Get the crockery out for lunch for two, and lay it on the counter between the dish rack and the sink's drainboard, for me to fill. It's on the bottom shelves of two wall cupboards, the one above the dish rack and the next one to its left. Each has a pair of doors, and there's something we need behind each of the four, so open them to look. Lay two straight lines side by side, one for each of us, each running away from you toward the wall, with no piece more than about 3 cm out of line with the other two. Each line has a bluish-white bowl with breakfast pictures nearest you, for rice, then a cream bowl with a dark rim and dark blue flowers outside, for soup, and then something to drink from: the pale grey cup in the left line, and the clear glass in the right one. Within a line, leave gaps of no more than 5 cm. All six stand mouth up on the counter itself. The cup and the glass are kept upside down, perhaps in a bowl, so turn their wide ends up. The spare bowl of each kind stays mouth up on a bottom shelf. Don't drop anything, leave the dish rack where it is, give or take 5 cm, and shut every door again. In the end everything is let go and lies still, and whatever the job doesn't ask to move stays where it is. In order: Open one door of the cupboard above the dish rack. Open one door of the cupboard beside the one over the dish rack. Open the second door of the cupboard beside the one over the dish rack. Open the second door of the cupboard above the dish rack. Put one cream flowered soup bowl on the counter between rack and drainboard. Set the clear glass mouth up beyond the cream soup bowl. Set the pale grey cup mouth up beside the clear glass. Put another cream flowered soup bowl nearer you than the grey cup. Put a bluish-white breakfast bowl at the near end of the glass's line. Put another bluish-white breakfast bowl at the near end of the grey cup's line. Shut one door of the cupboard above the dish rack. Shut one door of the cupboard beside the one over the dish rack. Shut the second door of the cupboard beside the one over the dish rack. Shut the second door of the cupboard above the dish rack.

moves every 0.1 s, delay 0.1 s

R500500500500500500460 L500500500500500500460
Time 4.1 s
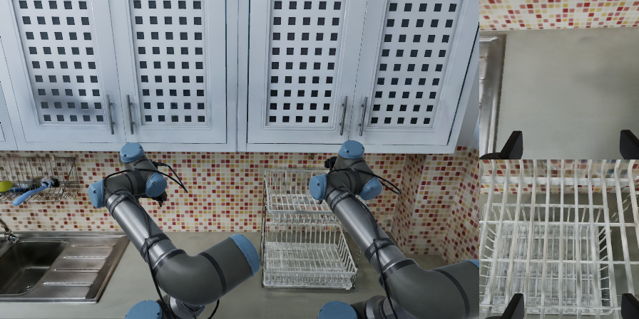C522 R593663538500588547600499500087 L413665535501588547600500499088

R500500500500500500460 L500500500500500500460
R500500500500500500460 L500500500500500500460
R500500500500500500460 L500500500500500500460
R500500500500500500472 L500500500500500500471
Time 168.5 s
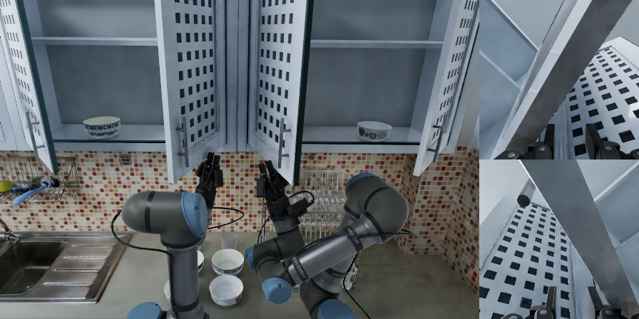C522 R522600493469410532571500570031 L479601514522405519565500424031

R514500504501509500500 L485500501500496500500
R515500505501510501500 L483500501500495500500
R516500505500510501500 L483500501500495500500
R512500505500508501500 L486500501500496500500
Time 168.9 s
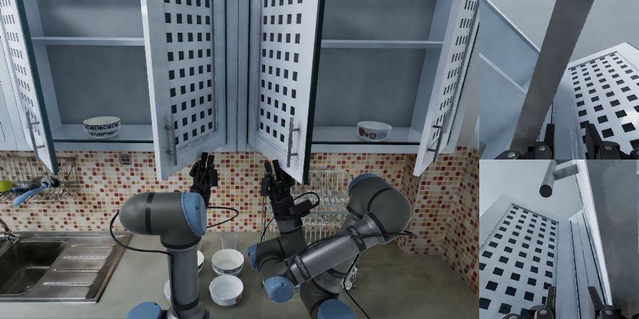C522 R527600495474410534579500561031 L473601515521404521569500428031

R513500505500508500500 L487500502500496501500
R513500506500509500500 L487500503500496501500
R516500507500511500500 L484500504499495501500
R515500507500511500500 L484500504499495501500
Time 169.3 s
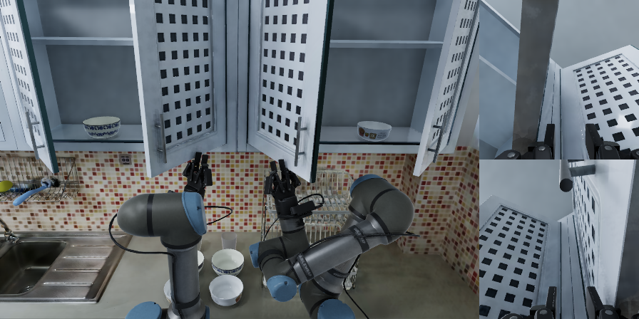C522 R532600497478409536585500552031 L468601516521405522573500432031

R513500506500508500500 L487500503499496501500
R513500506500508500500 L488500504499496501500
R513500507500509500500 L487500505499496501500
R515500508500511500500 L485500507498495501500
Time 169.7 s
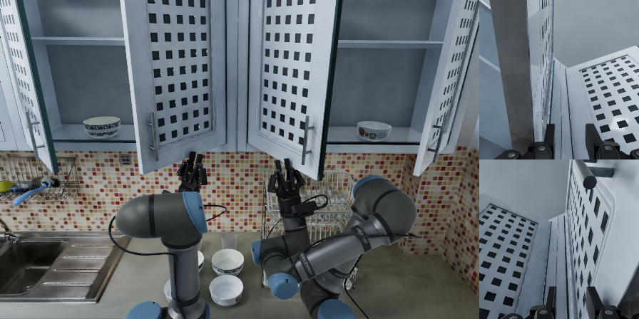C522 R537600499482409539591500542031 L463601517521405524577500436031

R515500509500510500500 L484500507498495501500
R512500507500508500500 L488500505499496500500
R512500508499508500500 L489500505499496501500
R511500508498508499500 L490500506498496501500
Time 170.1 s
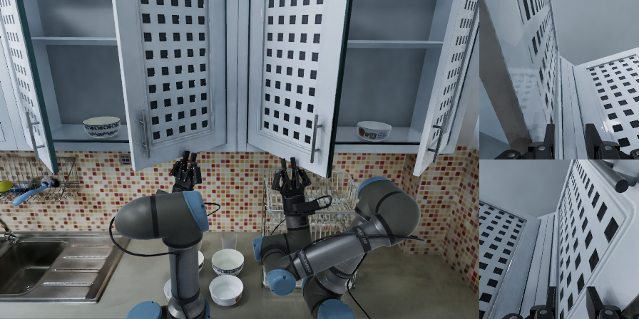C522 R542600502487410540595500531031 L458601519520406527580500440031

R514500510498508499500 L488500507498496502500
R514500510498508499500 L488500507498496501500
R514500510498508500500 L488500507498496502500
R509500507498506500500 L491499505498497501500
